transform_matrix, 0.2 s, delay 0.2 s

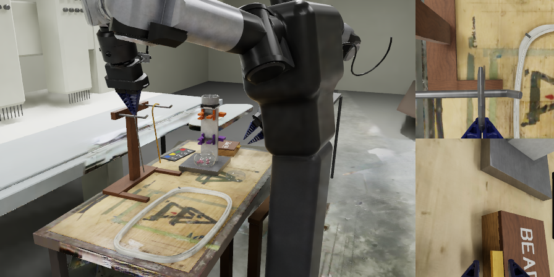R 234 -273 55, 38 75 -54, 69 16 71, 23. L 340 251 265, 5 -34 -94, -99 -15 0, 4. Camera -344 993 497, 49 -82 -30, -86 -52 0
right matrix: -0.620 0.686 0.382 0.234 0.640 0.161 0.751 -0.273 0.453 0.710 -0.539 0.055; gripper: 0.023
left matrix: 0.140 -0.989 0.052 0.340 -0.929 -0.150 -0.338 0.251 0.342 -0.001 -0.940 0.265; gripper: 0.004

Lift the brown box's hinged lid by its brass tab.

right matrix: -0.620 0.686 0.382 0.234 0.640 0.160 0.751 -0.273 0.454 0.710 -0.538 0.055; gripper: 0.024
left matrix: 0.142 -0.988 0.055 0.353 -0.928 -0.153 -0.340 0.253 0.344 -0.003 -0.939 0.263; gripper: 0.000
